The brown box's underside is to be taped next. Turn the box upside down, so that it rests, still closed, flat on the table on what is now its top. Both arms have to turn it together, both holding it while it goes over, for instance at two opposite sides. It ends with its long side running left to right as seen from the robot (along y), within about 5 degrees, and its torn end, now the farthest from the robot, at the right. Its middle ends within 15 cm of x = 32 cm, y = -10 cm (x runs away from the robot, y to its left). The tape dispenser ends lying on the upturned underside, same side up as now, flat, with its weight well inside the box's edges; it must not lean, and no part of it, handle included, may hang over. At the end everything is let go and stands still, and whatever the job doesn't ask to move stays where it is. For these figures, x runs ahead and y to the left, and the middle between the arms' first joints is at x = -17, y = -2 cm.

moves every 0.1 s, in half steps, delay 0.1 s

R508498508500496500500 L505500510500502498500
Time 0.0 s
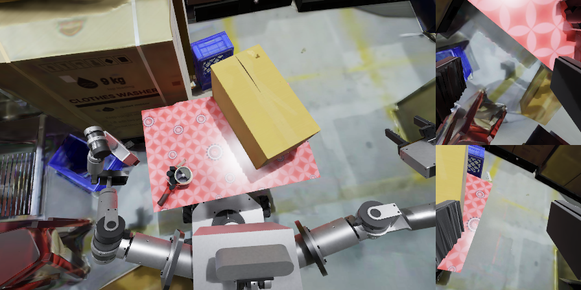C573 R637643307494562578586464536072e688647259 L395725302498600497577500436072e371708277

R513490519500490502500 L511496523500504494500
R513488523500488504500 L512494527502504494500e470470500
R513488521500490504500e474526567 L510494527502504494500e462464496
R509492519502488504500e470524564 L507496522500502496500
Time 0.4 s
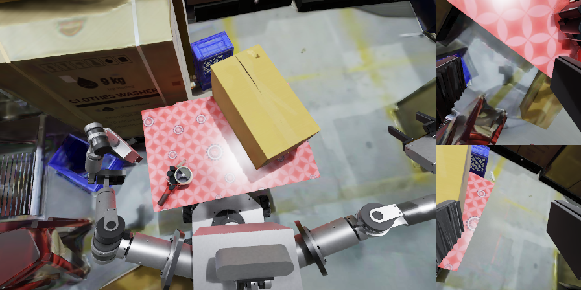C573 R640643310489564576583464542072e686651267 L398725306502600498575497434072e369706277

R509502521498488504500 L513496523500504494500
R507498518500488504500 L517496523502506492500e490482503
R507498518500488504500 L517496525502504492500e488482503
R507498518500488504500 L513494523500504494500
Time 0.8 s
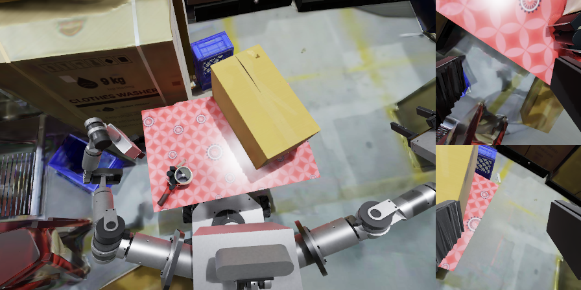C573 R642643314482565574580465549072e681656278 L402725311508600498572493431072e367703278

R509498519500490504500 L517494523500504494500
R505498514502492504500e502516494 L513496521502502494500
R503502512500492504500e507520488 L513498519502504494500
R505510512498490504500 L519496517502504492500
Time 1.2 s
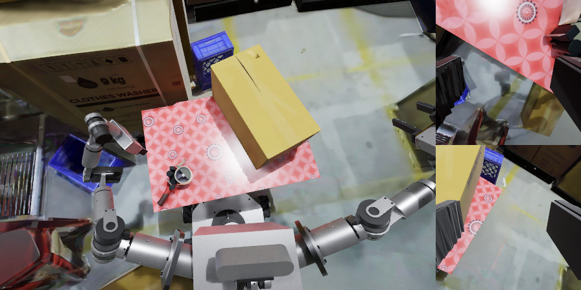C573 R644643317476564573577467555072e679660281 L405725315512599498570491429072e368702279

R501508514500488504500 L523496517502504492500
R501508516500488504500e502522496 L521498517500506492500
R503508516500488504500e504522492 L521498519500506492500
R505512514498490504500 L521496519502504492500
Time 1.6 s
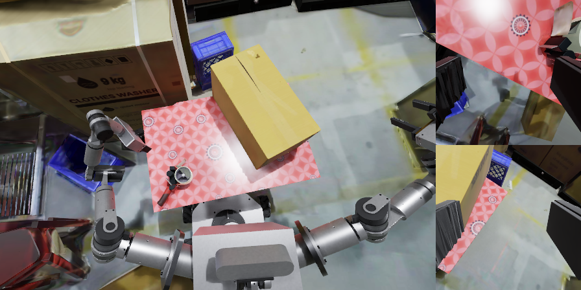C573 R644646320469565570572469562072e678664282 L410725318518598499566487426072e369702280

R501502510500494504500 L513496513502502494500
R500506508500494502500 L513498511502502494500
R497512510502490502500 L521498513502504492500
R495516512500488504500e498528496 L523498513502506492500
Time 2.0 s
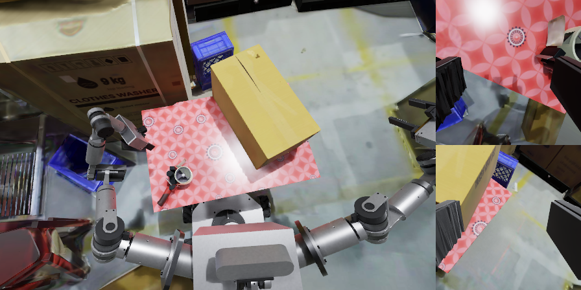C573 R644648322464565567569470566072e677668283 L414725321523597499563484424072e371703281

R497516512500488504500e503526490 L525498514502506492500
R499518512500488504500 L523498513502504492500
R497516512500488504500 L523498513502504492500
R495516510500490504500 L523498511502504492500
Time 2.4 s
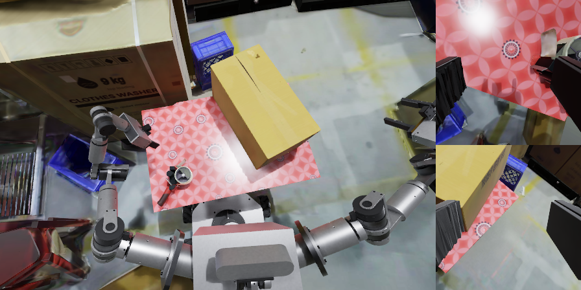C573 R643653324456565562561472574072e676674283 L420725323530595500559481421072e373704282

R493518510500490504500 L525498512503504490500
R491520510500488504500e498528494 L525498512503506490500
R493522510502488504500e501528490 L525498510502506492500
R495524510500490504500 L525500510504504492500
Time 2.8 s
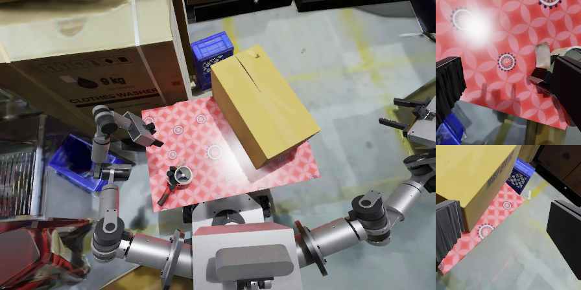C573 R642657326450564558557473578072e675678283 L425725325536593500555479419072e375705282

R493520510500490504500 L523500509504504492500
R491520510502488504500 L523498509502504492500
R492522508502490504500 L525498510502504492500
R492520508500490504500 L524498507502504492500
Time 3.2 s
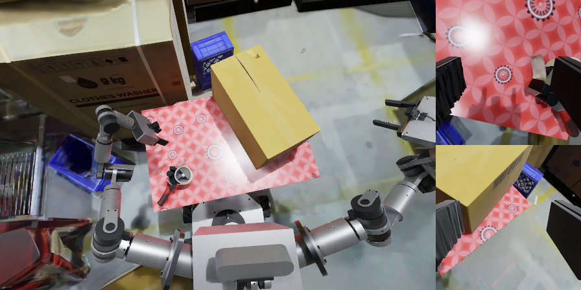C573 R640663328444563554550474583072e673684283 L431725327542591501551478417072e377707282

R492520508500490504500e498522492 L524500507502504492500
R492522508500490504500e497524490 L525500510502504492500
R492524508500490504500 L525500510504504492500
R494514508502492504500 L516498507502504494500
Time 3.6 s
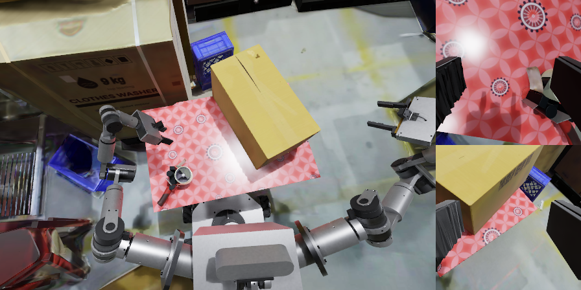C573 R638668329439562549544475586072e672689282 L437726328548588502547476415072e379709282

R494514506502492504500 L514498505502504494500
R492520506502492504500 L522498507504502492500
R490522507502492504500 L524500507502504492500
R490522507502490504500 L524500507502504494500
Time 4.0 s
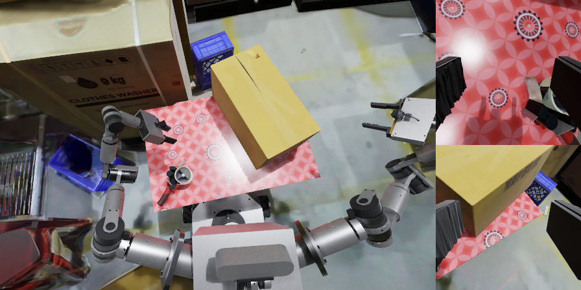C573 R635673330434561544538476589072e670694282 L442726329553585502542475413072e381711282

R492522508500490504500 L523498509504504494500
R492522508500490502500 L524498507504504492500
R492518508502492502500 L520500507502502492500
R492520508502492504500 L520500507502504494500
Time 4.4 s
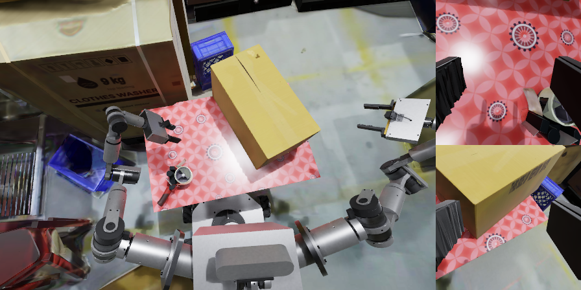C573 R634677331430559540532476592072e668697282 L447726330557582502539475411072e383712281

R492522508502490504500 L522500507504504494500
R492522508502490504500 L523498509504504492500
R492522506502492504500 L521498509502504492500
R490522505502492504500 L521500509502504494500
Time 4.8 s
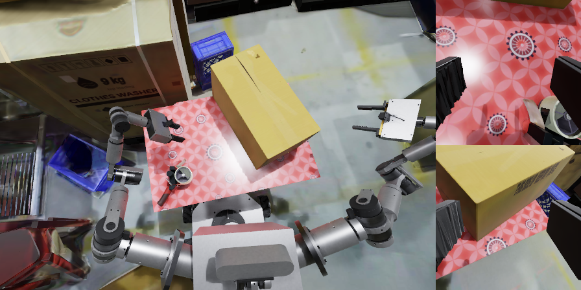C573 R631682332426557535525475594072e666701281 L452726331562579502535475410072e385714281

R490522507502490502500 L522500507504504494500
R492520508502492502500 L522498507504504492500
R492520508502492504500 L521498509504504492500
R492522508502490504500 L521500509504502494500
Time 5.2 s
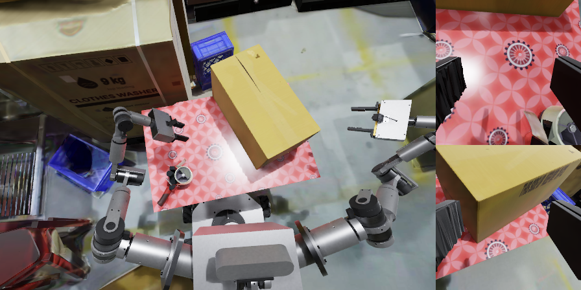C573 R629688332423556530519474595072e664704280 L457726333566575502531476408072e388715281

R492524508502490504500 L523500509502502494500
R492522508502492504500 L523500509504504492500
R492522508502492504500 L523498511504504492500
R492522508502490502500 L523498511504504492500
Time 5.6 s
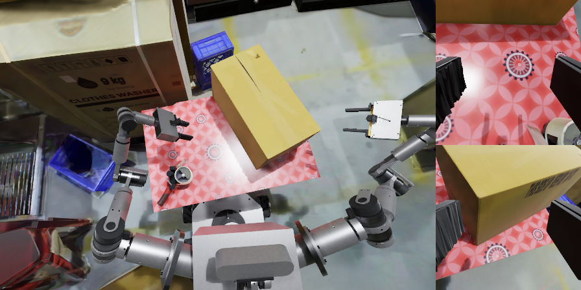C573 R627693333419554525512474596072e662707280 L462727334570571503527477407072e390717280

R492518508502492502500 L519498509504504494500
R492518508502492504500 L517500509502504494500
R492522508502490504500 L521498511504504494500
R491522510502490502500 L523498511504504494500
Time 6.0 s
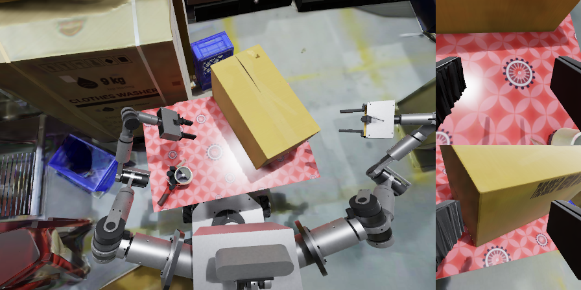C573 R625698334417552519505473596072e661709279 L466728336574567502523477405072e392718280

R491524510502492502500 L525498512504504492500
R491522510502492504500 L525500512504504492500
R492522508504490504500 L523500511504504492500
R494516506502492502500 L515498509504502494500
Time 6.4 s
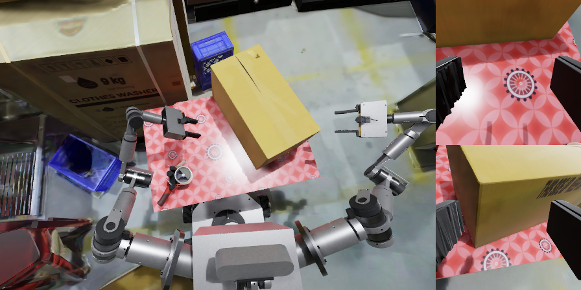C573 R623703335415551513498472596072e660710279 L472728338578563502519479404072e395719280

R494516508502494502500 L515498509504502496500
R493520510504492502500 L521498511504504494500
R491524510504490502500 L525498514504504492500
R491522510504490502500 L525498514506504492500
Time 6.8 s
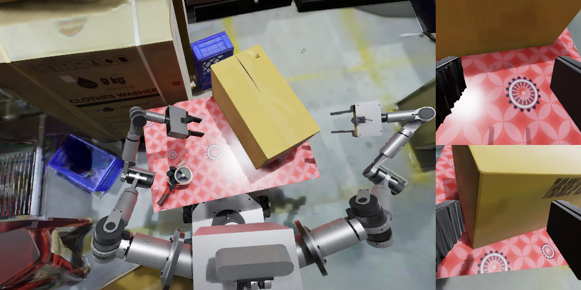C573 R622708336414550508492470595072e659711280 L477728339581559502516481403072e398720280

R491522510502490502500 L525498512506504492500
R491522510502490502500 L523500511504504492500
R496512508502494502500 L515498509
R496512508504494502500 L515498509504504496500
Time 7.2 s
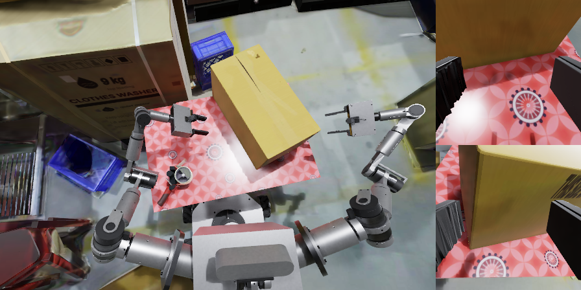C573 R620713337413549502485469594072e658711281 L482728341584554501512484402072e401720280

R493520510504492502500 L521498511506504494500
R491524512504490502500 L525498514504504492500
R491522510504490502500 L523498513504504492500
R491522510504490502500 L523498511506504494500
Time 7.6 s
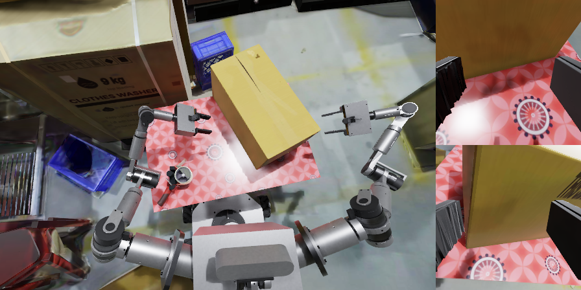C573 R618718339412547497479466591072e657710283 L487728343587550501508487401072e404720281

R491522510504490502500 L525498512506504494500
R494512508502494502500 L515498509504502496500
R494512508502494502500 L513498509504502496500
R491520510504492502500 L521498511504504494500
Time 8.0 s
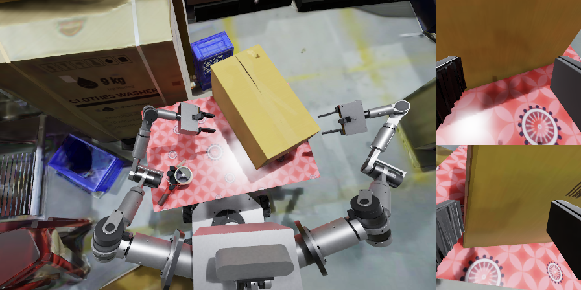C573 R617722340412546492473464589072e656709285 L491729345589546500506490401072e406720282

R491522510504492502500 L523498509504504494500
R494518508504492502500 L519498509504504494500
R494516508504494500500 L517498509504504494500
R494514508502494500500 L515496509504502496500
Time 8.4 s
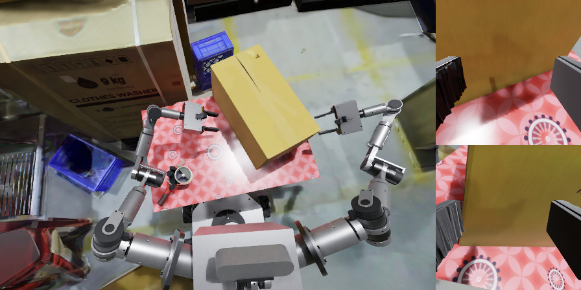C573 R615727341412546488468461586072e655707287 L496729346591542499502493400072e409719282

R494512508502494502500 L514498507504502496500
R494510508504496502500 L514498507504502496500
R496510506502496500500 L512498507502502496500
R496508506502496500500 L510496507502502498500
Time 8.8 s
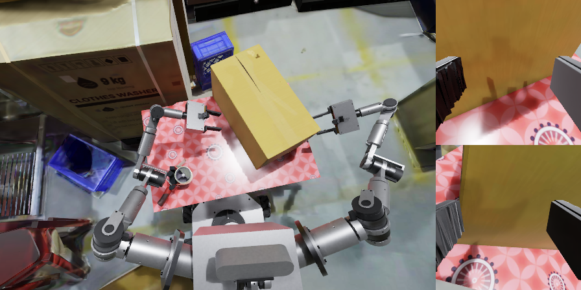C573 R614730342412546485464460584072e654706289 L499729347592539498500495400072e411719283

R496508506 L508496506504502498500
R496508506502498502500 L506498504
R496506504502496502500 L506498504
R496504504 L506498504502502498500
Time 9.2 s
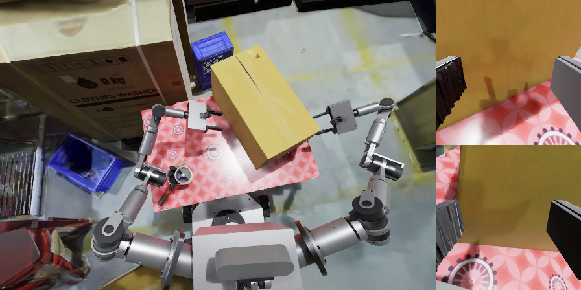C573 R613732342413545483462459583072e653705290 L501729348593538498499496400072e412718284

R496504506502498500500 L506498504
R496504506 L504496506e492492506
R496504504 L504496506502500498500e490492505
R498504504502498500500 L504500502
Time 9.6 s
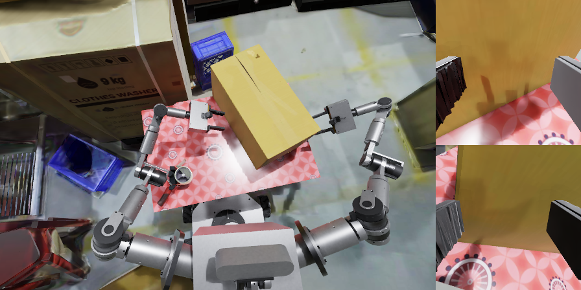C573 R613733343413546482461458582072e653705291 L503728348593536497498497400072e413718284

R498504504
R498502504 L502498504502502500500
R498502504502498502500 L504498504
R498502504 L502496506
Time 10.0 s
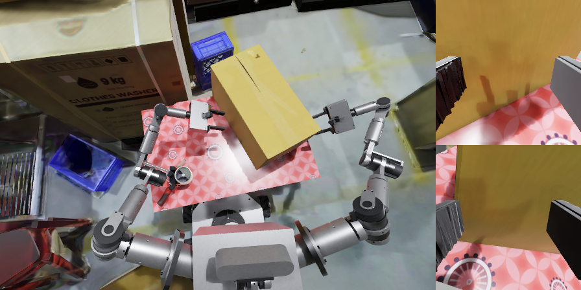C573 R612734343413546481460457581072e653704292 L503729348593536497497498400072e413717284

R498502504 L502496506502500498500
R498502504 L504496504
R498502504502498500500 L502498504
R498502504 L502498504502500500500
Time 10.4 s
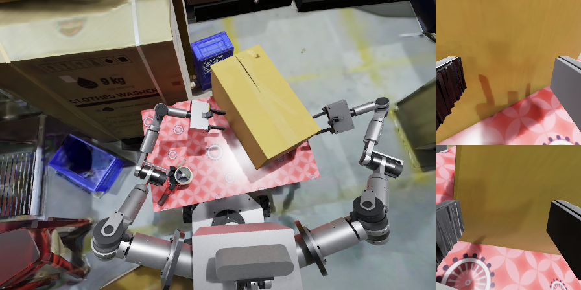C573 R612735343413545480459457580072e652704292 L504729348594535497497498400072e413717285

R496502504 L502498504
R498502504 L502498504502500498500
L502498504e490492505
Le490492507
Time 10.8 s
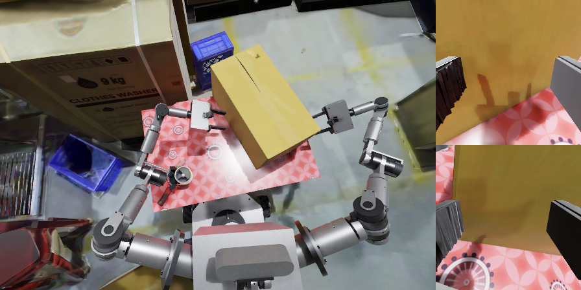C573 R612736343413546480459457580072e652704293 L505728348594533497497499400072e413717285

hold
L498498504
L498498504
L496498504
L498498502
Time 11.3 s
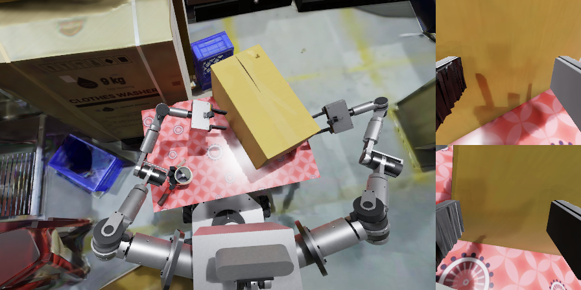C573 R612736343413546480459457580072e652704293 L506728348594533497497499400072e413716285

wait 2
R488500493500498500500 L510498507
R479502489 L521498513500502502500
R481504489 L521498511
R481502489 L521496511
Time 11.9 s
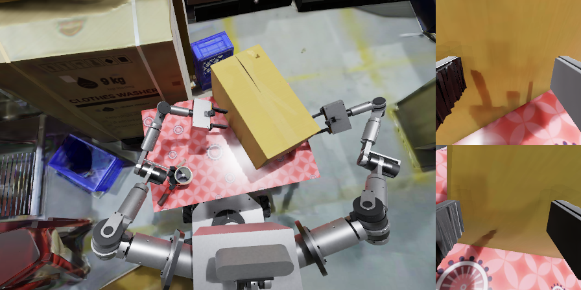C573 R609736342414546480458456580072e651706292 L507728350594534496496499400072e414714287

R477500487 L523498513
R481502489500498500500 L519498511
R487502481 L508498504
R489500475496500500500 L498500500
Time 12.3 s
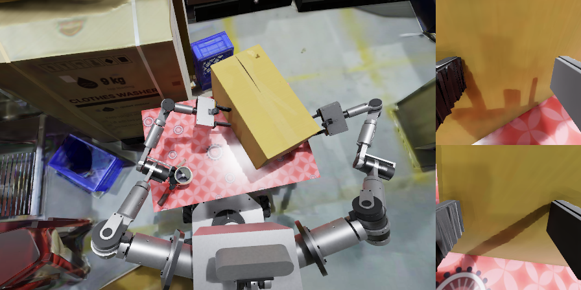C573 R605736340414546479457456579072e649710289 L511728353594534496496499400072e417711289

R490502471 L496500498
R491502477498500502500
R491502479 L498500498
R489500475498500502500
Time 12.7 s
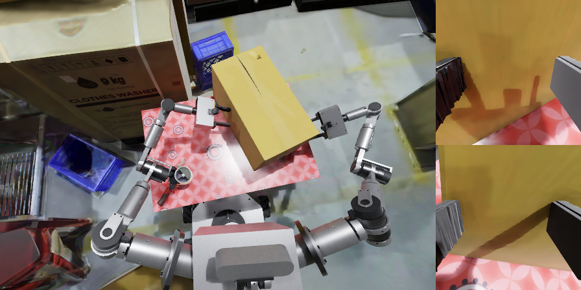C573 R603736335413545479458458581072e648715285 L511728353594535496496499400072e417711289

R490500473 L498498500500498500500e484502499
R490502473498500502500 L496498498e484502499
R488502473 L496502498
R490500473496502502500 L496500500
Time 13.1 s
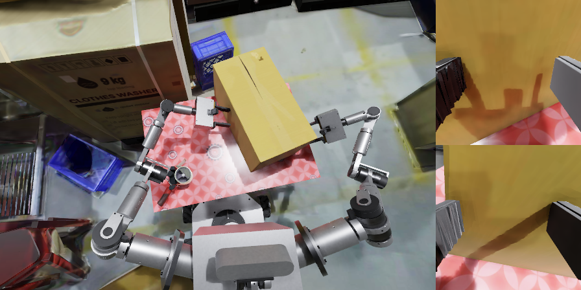C573 R600736329413544479459459581072e647720281 L510728352594535497497499400072e415712289

R490500473 L496500498
R493502482
R493502482
R489500477498500502500
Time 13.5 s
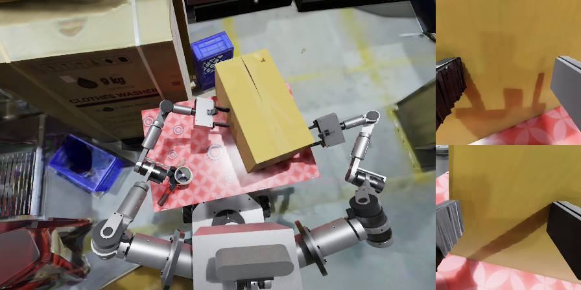C573 R599736325412543479460459582072e646723277 L510728352594535497497499400072e414712288

R486500473 L498500500
R486502473496500502500 L498500498500498500500
R488502473 L498498498
R488500473498502502500
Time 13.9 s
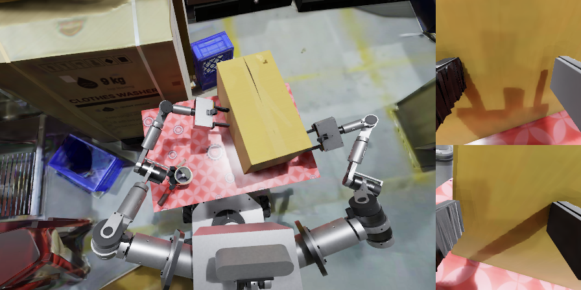C573 R596736320412542478461461583072e644726273 L509728352594535498498499400072e414713288

R487500475 L498500498
R491502483498500502500
R491500483
R487500477498500502500
